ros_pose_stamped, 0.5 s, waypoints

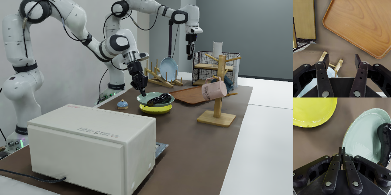R 438 -83 128, 41 -20 -89, 81 -37 46, 3. L 511 534 225, -1 -1 -100, 4 -100 1, 58. Camera 999 -1325 537, -38 87 -30, 92 40 0
right_pose: {position: {x: 0.4379, y: -0.0826, z: 0.1280}, orientation: {x: 0.817, y: 0.526, z: 0.122, w: 0.201}}
right_gripper: {position: 0.0031}
left_pose: {position: {x: 0.5110, y: 0.5342, z: 0.2248}, orientation: {x: 1.000, y: 0.019, z: -0.003, w: 0.003}}
left_gripper: {position: 0.0582}

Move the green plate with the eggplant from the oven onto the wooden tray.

right_pose: {position: {x: 0.4188, y: 0.0243, z: 0.1197}, orientation: {x: 0.601, y: 0.762, z: 0.190, w: 0.150}}
right_gripper: {position: 0.0000}
left_pose: {position: {x: 0.5111, y: 0.5341, z: 0.2248}, orientation: {x: 1.000, y: 0.019, z: -0.003, w: 0.003}}
left_gripper: {position: 0.0576}
